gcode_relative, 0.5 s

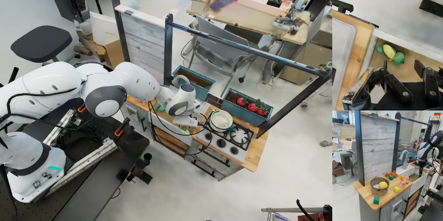R 593 -353 -28, -8 -12 -99, -40 91 -8, 61. Camera 134 -515 926, 44 29 -85, 56 -83 0

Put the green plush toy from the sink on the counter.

G91 G1 X-1.5 Y-2.9 Z-24.1 A0.0 B0.0 C0.0 S61.4
